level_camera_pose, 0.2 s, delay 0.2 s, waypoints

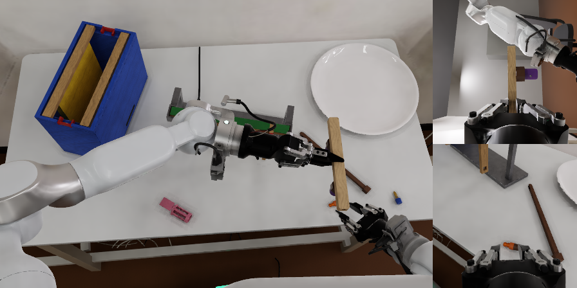R 322 1030 276, -34 74 58, 79 -11 60, 33. L 233 743 293, 97 0 -23, 0 100 -1, 14. Camera 1081, 0 91 40, 100 0 0
R580757319466574558579489560033 L558686323597500477500600499014

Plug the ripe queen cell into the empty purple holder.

R581756322463582545560484578032 L558686323597500477500600499000
